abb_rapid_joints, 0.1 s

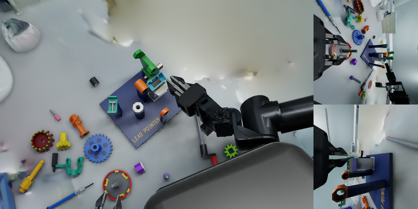R joints -33 -53 91 -114 126 10 48, 395 -100 148, 86 30 -41, -34 94 0, 11. L joints 63 43 -13 -112 11 -19 5, 135 204 74, 73 -46 -50, -53 -85 -1, 34. Camera 164 42 907, 23 -9 -97, -36 -93 0
T_ROB_R: MoveAbsJ [-32.5,-53.4,91.0,-114.0,126.2,9.8,48.5], vmax, fine, tool0;
T_ROB_R: g_MoveTo 10.6;
T_ROB_L: MoveAbsJ [62.7,43.2,-13.2,-111.5,10.7,-19.1,4.7], vmax, fine, tool0;
T_ROB_L: g_MoveTo 34.0;

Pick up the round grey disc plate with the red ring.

T_ROB_R: g_MoveTo 9.7;
T_ROB_L: MoveAbsJ [62.5,43.0,-13.5,-111.2,10.6,-19.1,4.6], vmax, fine, tool0;
T_ROB_L: g_MoveTo 33.5;
